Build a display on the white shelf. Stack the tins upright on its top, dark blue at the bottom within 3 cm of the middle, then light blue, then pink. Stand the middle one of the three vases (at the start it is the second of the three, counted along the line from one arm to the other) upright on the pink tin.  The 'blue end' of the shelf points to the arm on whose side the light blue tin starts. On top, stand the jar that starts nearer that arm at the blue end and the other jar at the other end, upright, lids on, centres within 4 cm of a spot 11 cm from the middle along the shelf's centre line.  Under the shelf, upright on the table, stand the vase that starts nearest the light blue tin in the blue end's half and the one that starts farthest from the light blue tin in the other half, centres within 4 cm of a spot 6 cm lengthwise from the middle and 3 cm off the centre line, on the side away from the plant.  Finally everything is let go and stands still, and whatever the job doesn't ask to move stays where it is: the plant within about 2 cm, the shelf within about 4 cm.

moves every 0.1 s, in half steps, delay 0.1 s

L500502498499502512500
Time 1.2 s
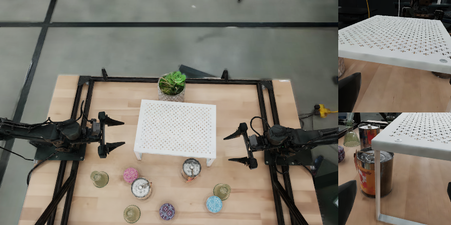C565 R560727316403520484484501599080 L459719331598512512513493401080

L500502496499502522500
L495516486490512546500
L489530475479518567500
L476544463460520580500
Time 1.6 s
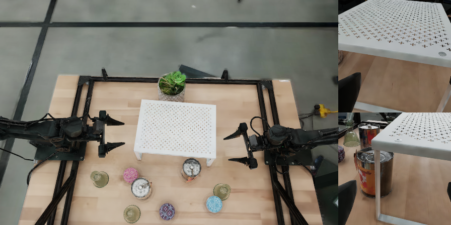C565 R560727316403520484484501599080 L459721330594535507511491401080

L468550456446516581500
L460550456434506581484
L456544456432500579484
L456536458430490577490
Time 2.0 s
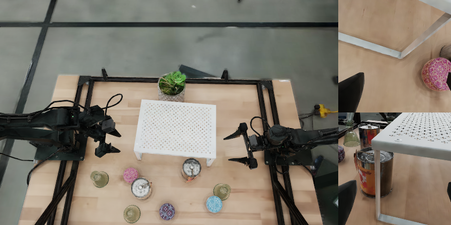C565 R560727316403520484484501599080 L452733321555579473520456412066

L456530462432484577500
L458520464434478579500
L458516464436476581500
L462510466442474583500
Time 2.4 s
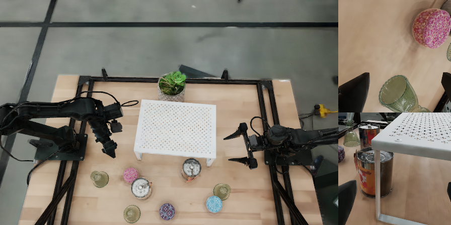C565 R560727316403520484484501599080 L444740314515578439560444443065

L464506468445474587500
L469502474452478586500
L471500476456480586500
L479498481464486572500
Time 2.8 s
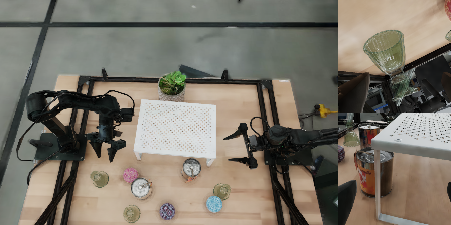C565 R560727316403520484484501599080 L437741309490557418590469468065

L483498485473490563500
L492498492484494541500
L496498494491496526500
L498500498495498512500
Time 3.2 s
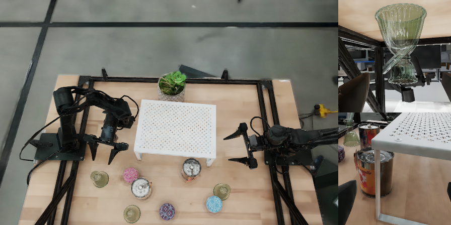C565 R560727316403520484484501599080 L434742306478535409597502477065

hold
hold
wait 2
L498502492
L495506486
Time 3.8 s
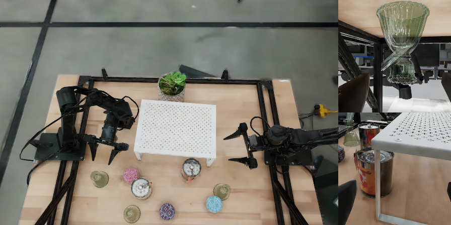C565 R560727316403520484484501599080 L434742306478534409597503478065

L492512470
L488516455
L487520449
L487518449
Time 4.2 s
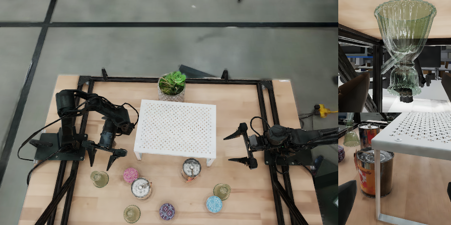C565 R560727316403520484484501599080 L432745298478534409597503477065

L488516457
L492512466
L495508480
L497504488
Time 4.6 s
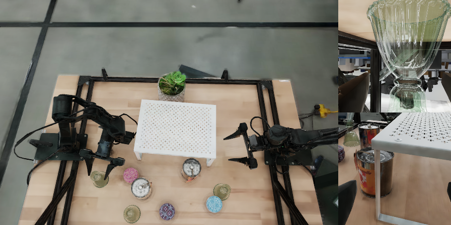C565 R560727316403520484484501599080 L430747291478534409597504478065

L498502494500500500460
L498500496500500500460
L498500498500500500460
L500500500500500500473
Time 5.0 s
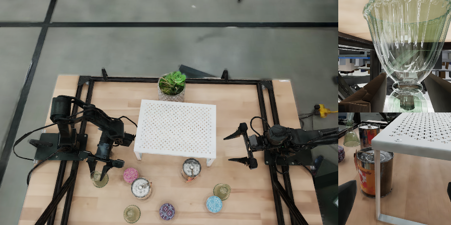C565 R560727316403520484484501599080 L430748290478534409597503478034

L502500502500500500473
L502500500500500500473
hold
hold
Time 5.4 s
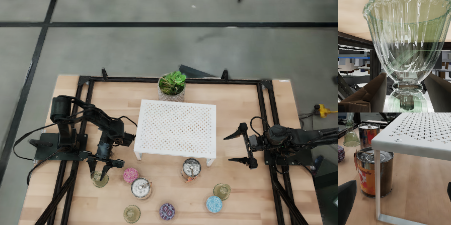C565 R560727316403520484484501599080 L430748290478534409597503478034

L498488500
L500476500
L511474511502486500490
L525478519504472502490
L544486536506448502490
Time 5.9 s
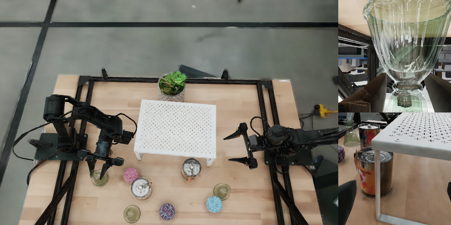C565 R560727316403520484484501599080 L432743292486536408599504487034

L556490549506432504490
L565494565504422504490
L570496574502422500490
L568496578500428498490
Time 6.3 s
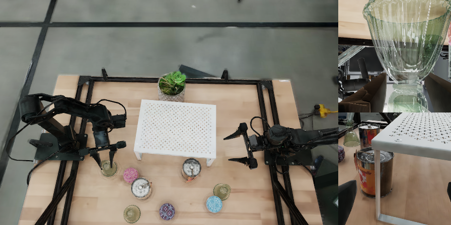C565 R560727316403520484484501599080 L443742304532539414593507537034

L568494580498434494490
L564492577496444492490
L560490573494450492490
L561488567494460492490
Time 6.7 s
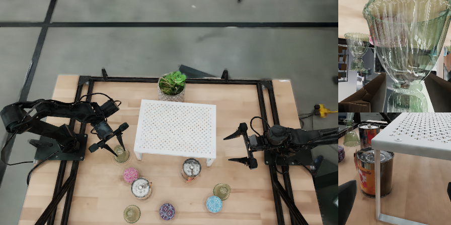C565 R560727316403520484484501599080 L456741319566536434570503571034

L559490559492466496490
L568494546492472498490
L572498538490474501490
L583504524490478501490
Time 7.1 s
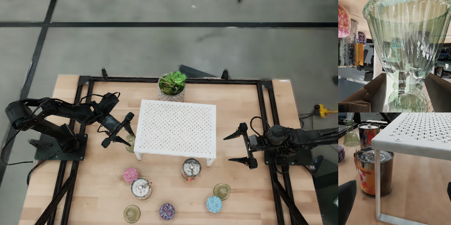C565 R560727316403520484484501599080 L470740329579531448553508585034

L587512519494482500490
L583518512504484498490
L575522512510484499490
L558522507510486501490
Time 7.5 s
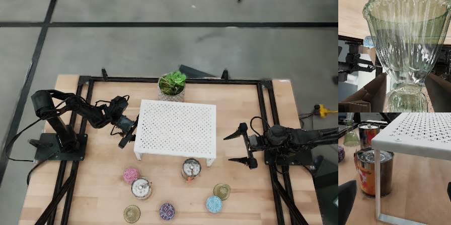C565 R560727316403520484484501599080 L486744332585532458542507590034

L546520506510488503490
L530516506506492502490
L518512501
L508504498
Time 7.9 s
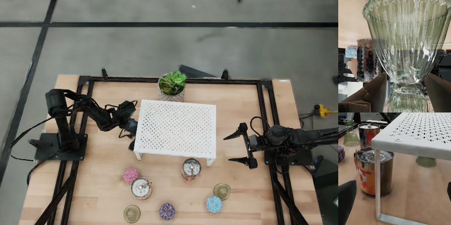C565 R560727316403520484484501599080 L492747333587535464537503593034

hold
hold
hold
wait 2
L500500500500500500523
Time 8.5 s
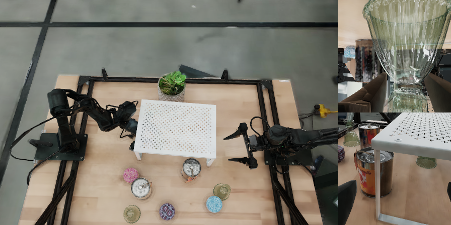C565 R560727316403520484484501599080 L493748333587534465537503593034

L500498500500500500523
L500498500500500500520
hold
hold
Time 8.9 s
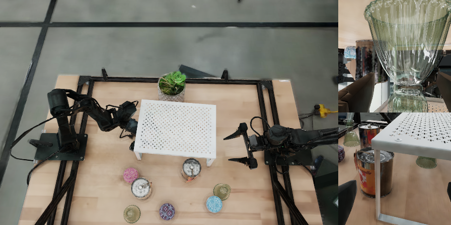C565 R560727316403520484484501599080 L492748333587535464537503593056

hold
R498494496502498492500 L488496501
R496488494505498484500 L474496501
R483466481511496477500 L456504500504500504500
R469456472518494471500 L450506501506498508500
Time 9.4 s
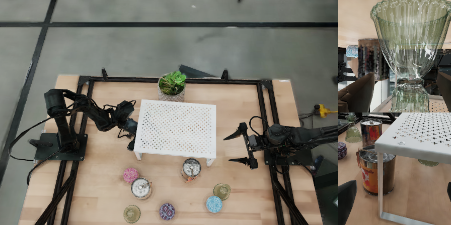C565 R559726314405528483482500598080 L489747333587535465537503593056

R448452461521494473500 L434504497521502511500
R436458455521494477500 L418504492533506516500
R415472444519498479500 L415496480562524507500
R399486439515504479500 L417486474580538500500
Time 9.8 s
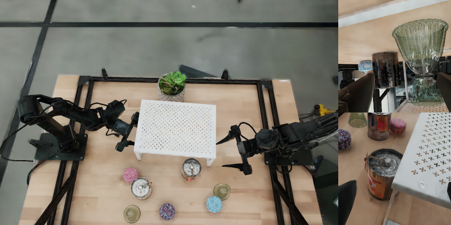C565 R547718305415550485477489597080 L473747332581550470542485589056

R389496434509512482500 L437470471593552491500
R385508436505518484500 L447466471593556489500
R385524440499522488500 L459456472591562485500
R387532444492526492500 L463454472587564484500
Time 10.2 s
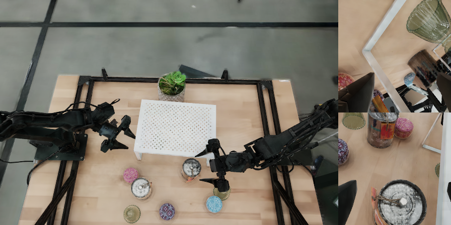C565 R524720292420560496485486598080 L463739327574562474566436540056

R386542450486532495500 L469448474585566482500
R387544448482534499500 L473446475585568480500
R392550454482532501500 L477438475583570478500
R396550459480530503500 L477436475581568478500
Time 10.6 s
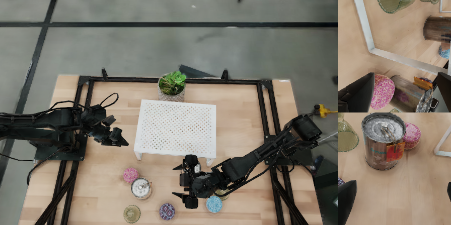C565 R501730283422562508508497600080 L458726321571566477557426465056

R415544470484524505500 L477436475581570478500
R433536479488520505500 L479434475581570478500
R456524492492510504500 L481432477579570476500
R472516499 L481434479577570476500
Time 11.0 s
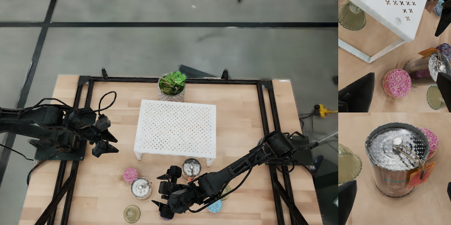C565 R488737278422561513521505598080 L455714316570568478522451416056

R488510503 L485444483565558479500
R496504500 L489452485555548483500
L493470490535530490500
L494480494522520493500
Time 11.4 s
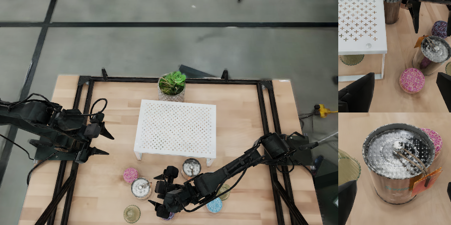C565 R486739279421561513521507597080 L452701311572566479478494403056

L498494498508508498500
hold
hold
hold
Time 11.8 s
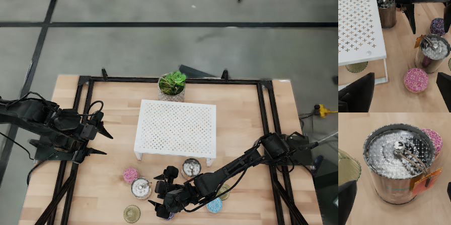C565 R486739279421561513521507597080 L451700311572566479475497403056

hold
R494506500
R488512501
R472522505
R460532506
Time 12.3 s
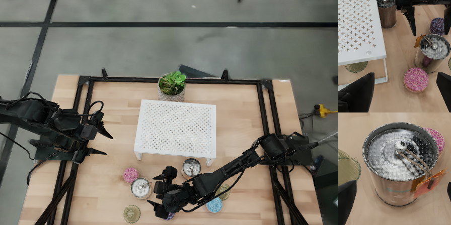C565 R484740279422561513521507597080 L451700311572566479475497403056

R456534508
R458532508
R462524508
R470522508
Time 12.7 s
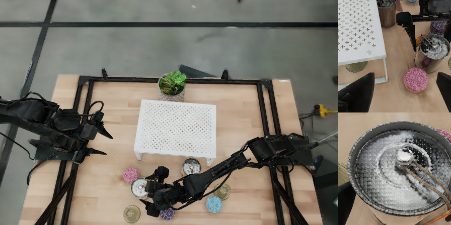C565 R475748280422561513521507597080 L451700311572566479475497403056

R480514503
R488506499
R494502500502500502472
R498502500502500500472
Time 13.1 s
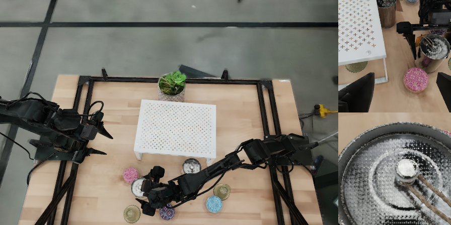C565 R472750281421561513521507598075 L451700311572566479475497403056

R500504502500500500478
R500498502500502500478
R500502500500500500478
hold
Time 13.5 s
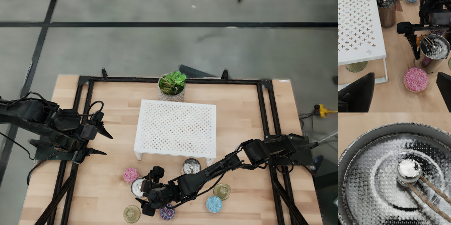C565 R472750281421560513521506598075 L451700311572566479475497403056

hold
hold
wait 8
R500486500
R500472502
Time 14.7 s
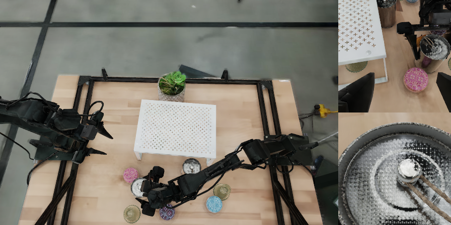C565 R472750281421560513521506598075 L451700311572566479475497403056

R502450500
R506436502498498500490
R507408512498494502490
R507396524500492502490
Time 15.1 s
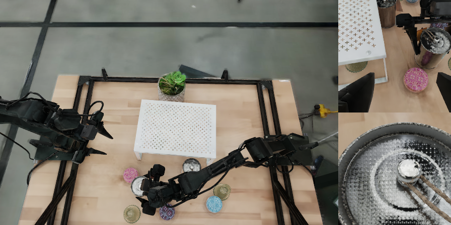C565 R473742282423562512520506598075 L451700311572566479475497403056

R508382544500494504490
R511374557500496504490
R512380569
R512390577500500506490
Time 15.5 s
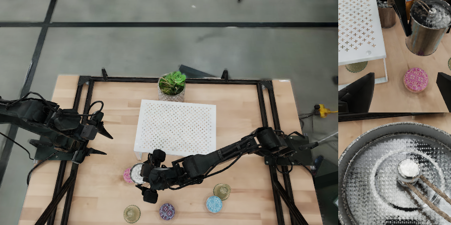C565 R475717293422561509517506598075 L451700311572566479475497403056

R511418589500506504490
R511436597502510502490
R514458613500516500490
R515468629500522500490
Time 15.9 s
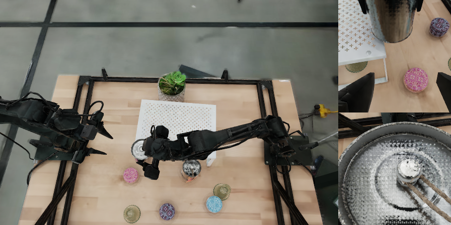C565 R477705313422561515523506597075 L451700311572566479475497403056

R513486629500524500490
R512498621500524502490
R509510593500518502490
R506516568500514502490
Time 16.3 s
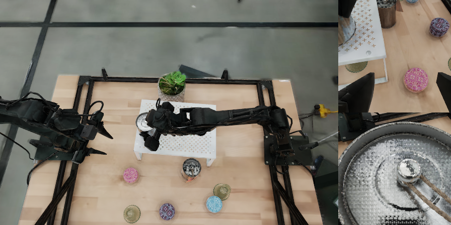C565 R480706338426562527539506592075 L451700311572566479475497403056

R502520534500506504490
R499522510
R498516498
R498510498
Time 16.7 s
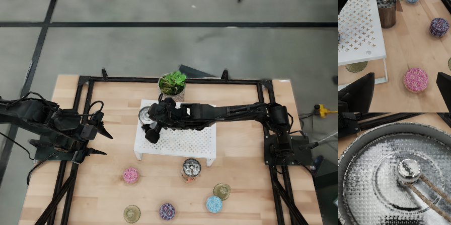C565 R480711342426561529541507591075 L451700311572566479475497403056

hold
hold
hold
hold
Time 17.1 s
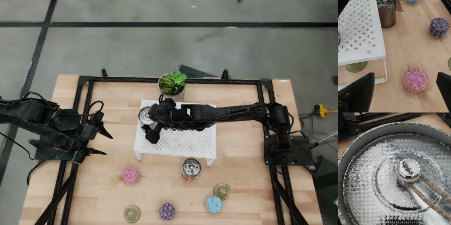C565 R480711342425560529541507591075 L451700311572566479475497403056

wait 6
R500500500500500500514
R498498500500500500506
R498498500500502500505
hold
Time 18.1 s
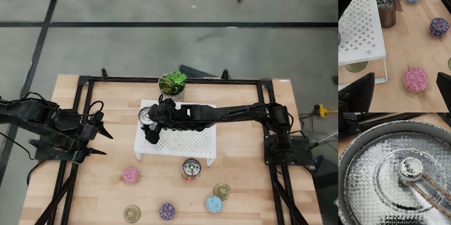C565 R480712342426560529541507591079 L451700311572566479475497403056

hold
hold
hold
R508492498
R514486493
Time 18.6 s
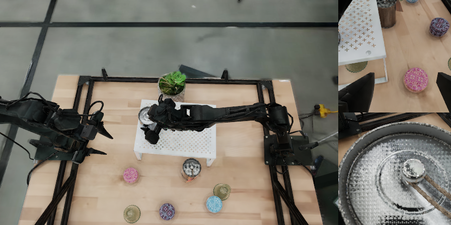C565 R480711342426560529541506591079 L451700311572566479475497403056

R522484491
R527478487
R531478488
R533478488
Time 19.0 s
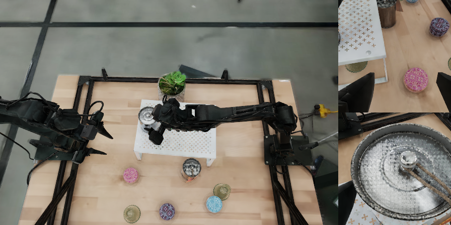C565 R484707340426560529541506591079 L451700311572566479475497403056

R535482486502498496500
R537486482502496494500
R540496462505486488500
R543504446507476484500
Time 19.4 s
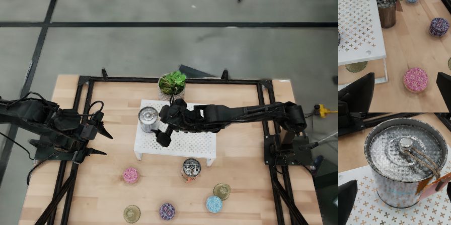C565 R491703336427562528539504592079 L451700311572566479475497403056

R537524412511454477500
R532542389513440473500
R524558375513428473500
R519564373511426475500
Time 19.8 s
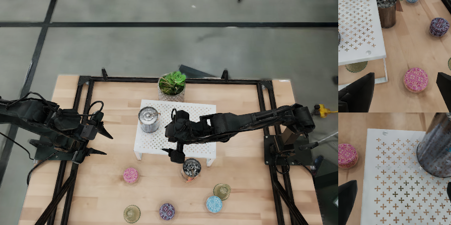C565 R499709317431572509507494600079 L451700311572566479475497403056

R512566380507428480500
R514568387503432482500
R514574391499436484500
R514578389497436484500
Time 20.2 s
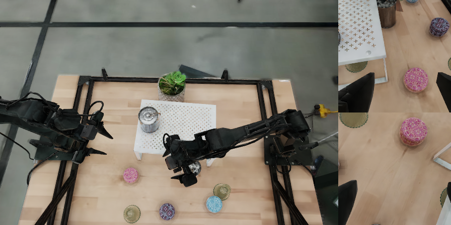C565 R503722294444580480458494591079 L451700311572566479475497403056

R516582393493438486500
R515578399491442489500
R512570421490458491500
R507558436492468496500
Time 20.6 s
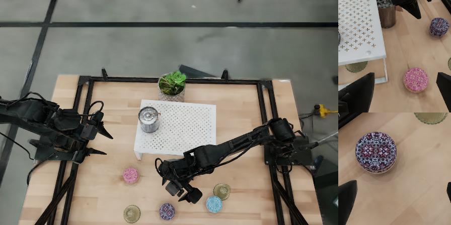C565 R507739271467583454423505564079 L451700311572566479475497403056

R500540462496482498500
R495528480498494498500
R494514494
R498504498
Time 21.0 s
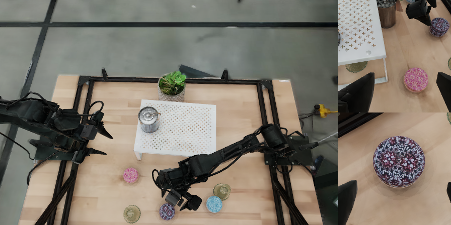C565 R506745266471582450419507558079 L451700311572566479475497403056

hold
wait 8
R496506494
R495512490
R487528483
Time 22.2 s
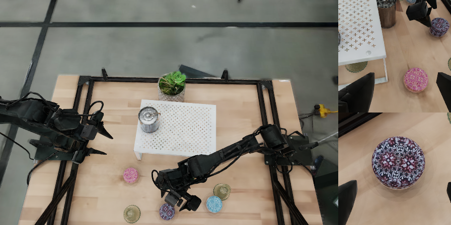C565 R506746265472582450419507558079 L451700311572566479475497403056

R483542477
R481546475
R481546475
R485538479
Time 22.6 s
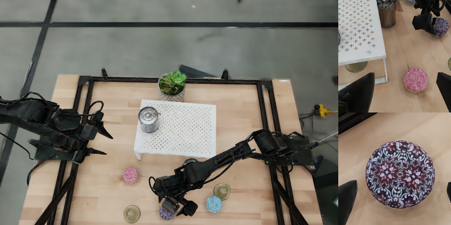C565 R503754261472582450419507558079 L451700311572566479475497403056

R487530481
R491518488
R494510492
R496506498500500502463
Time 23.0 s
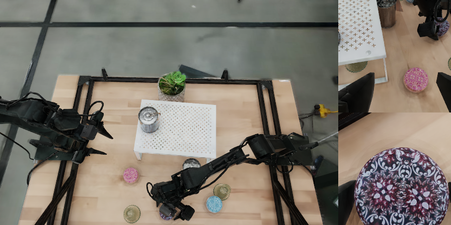C565 R501759258472582450419507558079 L451700311572566479475497403056

R496502500500500502463
R500502500500500500474
R500500498500500500480
R498500500500500500480
